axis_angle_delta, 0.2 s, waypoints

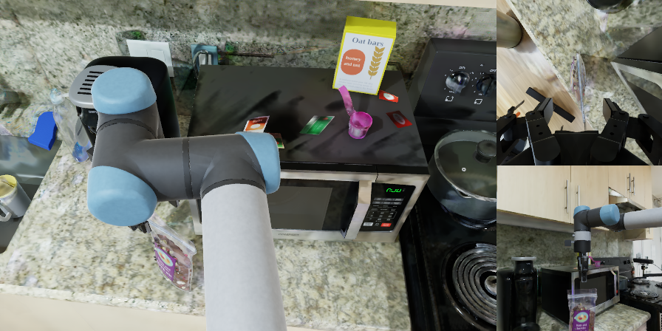R 569 44 281, 0 0 -100, 60 -80 0, 61. Camera 141 -5 920, 60 -16 -78, -26 -97 0

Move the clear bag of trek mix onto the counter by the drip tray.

position: 0.5 0.0 -2.8; rotation: 0.02 0.65 -0.76 0.3; gripper: 5.0
